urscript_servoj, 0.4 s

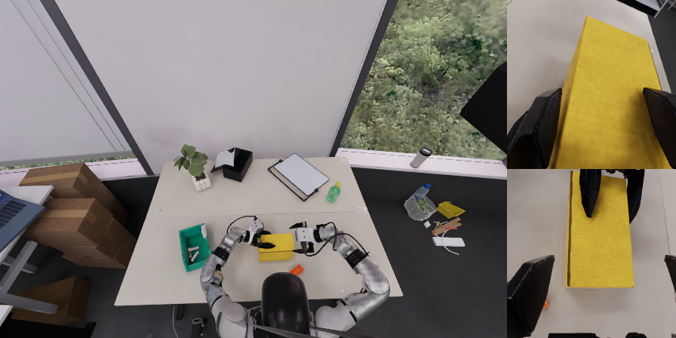R joints -95 -80 81 -3 57 8 57, 300 -75 182, 14 72 -68, 96 6 26, 84. L joints -60 44 -37 18 -52 36 -58, 322 11 115, 2 -92 -40, -92 -18 36, 61. Camera -57 70 1039, 65 3 -76, 3 -100 -1
servoj([-1.6565, -1.3925, 1.4155, -0.0606, 1.0004, 0.1337, 1.0011]) # right
rq_move(0) # right
servoj([-1.0449, 0.7636, -0.6540, 0.3118, -0.9150, 0.6349, -1.0202]) # left
rq_move(68) # left

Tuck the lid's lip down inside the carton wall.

servoj([-1.6446, -1.4162, 1.4198, -0.0460, 1.0033, 0.1089, 1.0492]) # right
servoj([-1.0401, 0.7702, -0.6516, 0.3024, -0.9156, 0.6479, -1.0104]) # left
rq_move(66) # left
